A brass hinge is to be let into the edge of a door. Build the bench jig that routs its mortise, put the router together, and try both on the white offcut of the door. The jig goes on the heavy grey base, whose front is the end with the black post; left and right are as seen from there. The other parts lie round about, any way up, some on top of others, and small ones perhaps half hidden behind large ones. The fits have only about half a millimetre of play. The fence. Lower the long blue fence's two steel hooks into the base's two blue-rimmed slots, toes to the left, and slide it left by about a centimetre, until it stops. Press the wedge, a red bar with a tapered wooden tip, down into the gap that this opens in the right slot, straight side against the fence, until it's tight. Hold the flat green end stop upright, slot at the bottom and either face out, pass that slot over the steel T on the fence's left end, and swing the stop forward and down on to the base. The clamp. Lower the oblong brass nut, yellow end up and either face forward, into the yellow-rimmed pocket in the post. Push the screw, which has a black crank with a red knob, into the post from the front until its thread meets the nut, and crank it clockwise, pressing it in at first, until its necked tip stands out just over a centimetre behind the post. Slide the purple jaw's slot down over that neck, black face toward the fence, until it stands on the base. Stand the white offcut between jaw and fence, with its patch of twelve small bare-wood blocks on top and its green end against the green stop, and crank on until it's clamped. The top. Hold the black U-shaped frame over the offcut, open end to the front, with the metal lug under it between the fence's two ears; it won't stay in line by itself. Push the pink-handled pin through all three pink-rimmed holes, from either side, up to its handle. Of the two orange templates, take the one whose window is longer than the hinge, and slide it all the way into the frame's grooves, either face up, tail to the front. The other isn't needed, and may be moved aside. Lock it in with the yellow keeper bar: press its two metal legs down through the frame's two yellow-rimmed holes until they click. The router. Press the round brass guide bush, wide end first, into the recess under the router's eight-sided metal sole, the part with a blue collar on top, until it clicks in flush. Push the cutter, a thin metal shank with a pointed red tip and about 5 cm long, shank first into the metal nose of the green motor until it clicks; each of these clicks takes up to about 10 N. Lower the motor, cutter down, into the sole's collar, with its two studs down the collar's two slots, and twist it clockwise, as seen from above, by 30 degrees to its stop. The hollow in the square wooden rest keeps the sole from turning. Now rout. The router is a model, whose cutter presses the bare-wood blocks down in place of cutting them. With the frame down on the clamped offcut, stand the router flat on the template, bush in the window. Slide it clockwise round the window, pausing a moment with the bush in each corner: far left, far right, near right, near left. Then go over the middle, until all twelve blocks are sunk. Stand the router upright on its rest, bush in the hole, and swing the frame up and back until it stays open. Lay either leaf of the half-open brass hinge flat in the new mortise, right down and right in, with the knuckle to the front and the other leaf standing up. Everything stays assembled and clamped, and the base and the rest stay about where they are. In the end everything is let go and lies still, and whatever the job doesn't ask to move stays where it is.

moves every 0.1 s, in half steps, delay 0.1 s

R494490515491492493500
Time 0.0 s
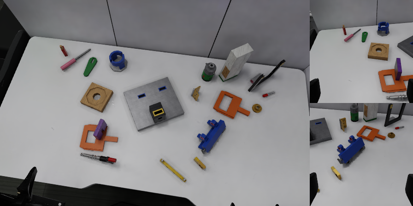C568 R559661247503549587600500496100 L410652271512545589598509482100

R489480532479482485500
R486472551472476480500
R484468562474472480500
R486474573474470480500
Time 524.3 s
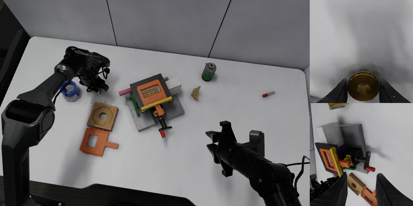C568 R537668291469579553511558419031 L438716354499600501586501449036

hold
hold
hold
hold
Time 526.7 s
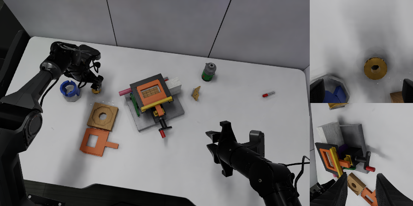C568 R537668291469579553511558419031 L432704355502599511590503457089

L446460479517472491500
L451474476515472491500
L457482475515474493500
L460488476513474494500
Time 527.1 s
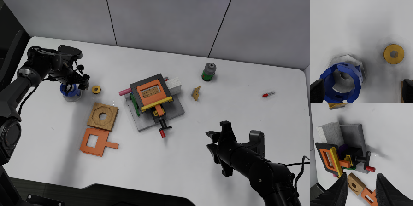C568 R537668291469579553511558419031 L422698350502598519596503472089

L471488485512480496500
L477498494512484496500
L484504499510486496500
L484508501510486498500
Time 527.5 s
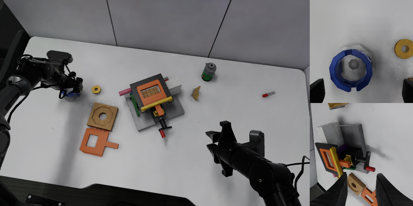C568 R537668291469579553511558419031 L418698347502597524598503482089

L486506500508486499500
L486504502510488498500
L484504503508490499500
L484504503508490499500
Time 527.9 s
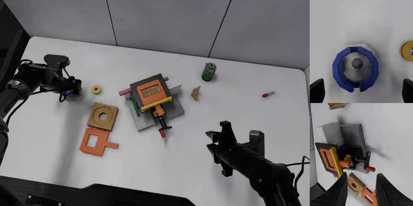C568 R537668291469579553511558419031 L416701346501596527599502490089

L488502502508492499500
L492498503506494499500
L495494505
L495492505
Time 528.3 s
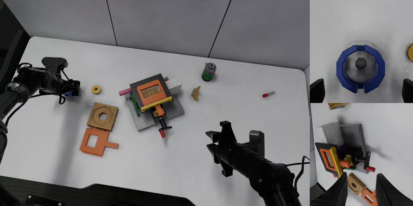C568 R537668291469579553511558419031 L414703346500596529600502493089

L497492505
L497492505
L496492503
L498496500
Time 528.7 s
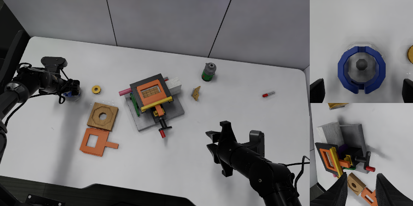C568 R537668291469579553511558419031 L414702346500595530600502494089

hold
hold
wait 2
L501516504
L502532510
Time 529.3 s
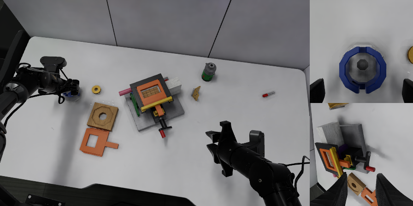C568 R537668291469579553511558419031 L414702346500595531600502494089

L500544514
L500554512
L499544508
L499536508
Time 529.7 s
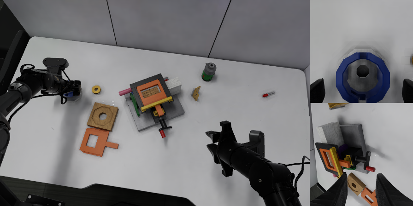C568 R537668291469579553511558419031 L414707348500595531600502494089

L502532510
L500530510
L500528510
L502522510
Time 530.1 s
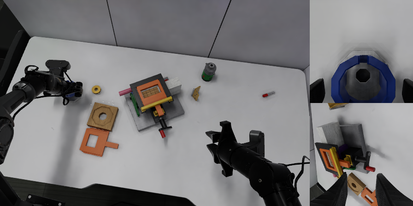C568 R537668291469579553511558419031 L414711349500595531600502494089

L502520510
L500520510
L500518510
L501516508
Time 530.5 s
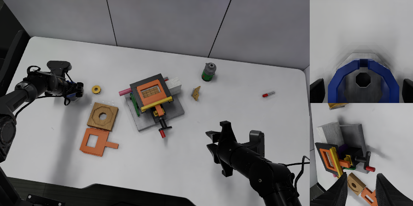C568 R537668291469579553511558419031 L414713350500595531600502494089

L501514508
L501512506
L501510504
L501508504
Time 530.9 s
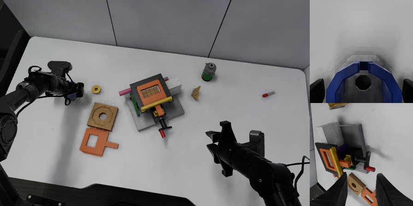C568 R537668291469579553511558419031 L414714350500595531600502494089

L501508504
L501508504
L500506502
hold
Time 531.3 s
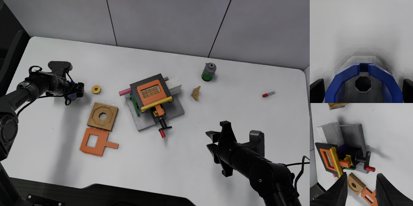C568 R537668291469579553511558419031 L414715351500595531600502494089

hold
L500500502500500500460
L500500500500500500460
L500500500500500500460
